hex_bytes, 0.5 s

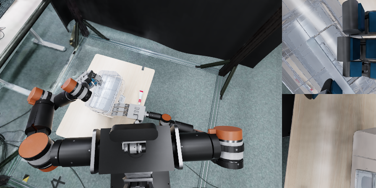R -99 1133 216, -14 99 -4, 71 7 -70, 141, tips -101 -33 150, -163 -200 127, -135 -220 124, -105 -236 123. L -310 990 448, 50 83 -26, -76 56 33, 0, tips -101 72 131, -86 93 120, -47 85 85, -23 100 74. Camera 1222, 0 94 35, 100 1 0

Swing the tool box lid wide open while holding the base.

82B84883280080080000E8008008008008008007D77C87D47CF7B87CB8308C6738A027CD835FFF8027F480A800800800800800800800800800
